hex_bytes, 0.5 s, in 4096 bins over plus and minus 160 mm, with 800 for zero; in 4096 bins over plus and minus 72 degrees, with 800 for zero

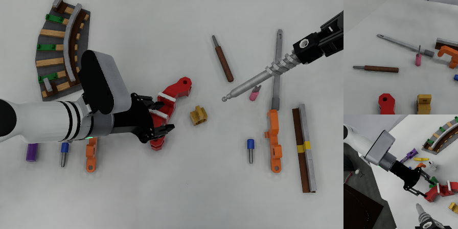R 187 448 266, -69 70 -19, 33 53 78, 30. L -20 686 256, 65 70 29, 40 1 -92, 42. Camera 790, 0 93 35, 100 0 0

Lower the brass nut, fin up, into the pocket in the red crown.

800800800800800800FFF86E80596A7FC8037FB521
